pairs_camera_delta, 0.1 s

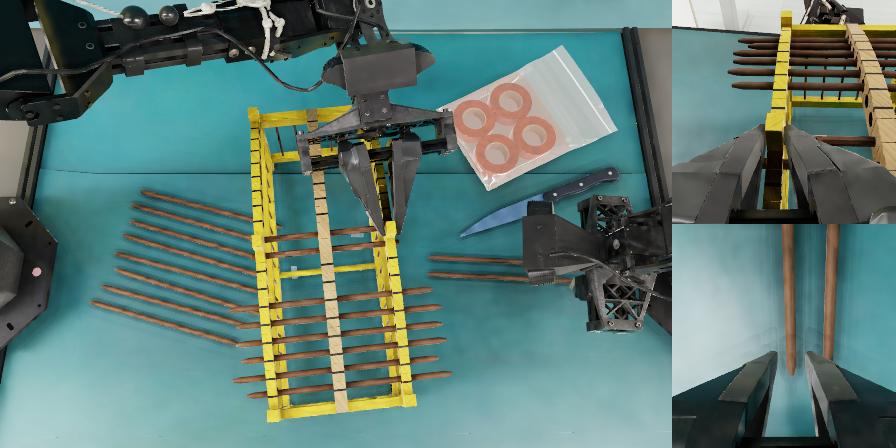R 302 67 674, -5 29 96, 6 -95 29, 15. L 52 0 527, 15 99 2, -99 15 -2, 9. Camera 694, -1 -29 -96

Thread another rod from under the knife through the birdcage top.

R: position x=+7 y=+2 z=+5 rotation rx=+0.0 ry=+1.3 rz=-0.5 grip=+1 | L: position x=+0 y=+3 z=+11 rotation rx=+1.2 ry=-0.7 rz=+0.2 grip=-9
